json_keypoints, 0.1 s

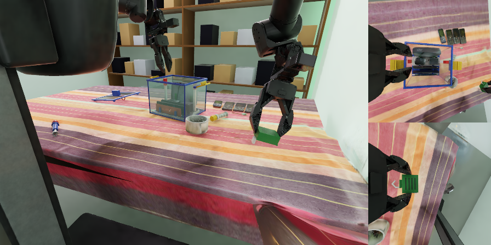R 217 -492 67, -45 15 -88, -14 96 24, 62. L 555 -25 203, -8 -27 -96, -96 29 0, 35. Camera -361 -415 321, 88 28 -38, 31 -95 0
{"right": {"points": [271.3, -510.2, 172.4, 223.3, -531.3, 56.9, 211.5, -452.6, 76.6]}, "left": {"points": [564.8, 8.0, 317.6, 528.1, -16.9, 202.7, 581.1, -32.8, 202.6]}}

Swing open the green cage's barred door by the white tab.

{"right": {"points": [270.4, -509.7, 172.2, 221.8, -527.0, 57.6, 211.1, -455.4, 75.6]}, "left": {"points": [564.7, 8.1, 317.6, 527.7, -16.7, 202.7, 581.4, -32.8, 202.5]}}
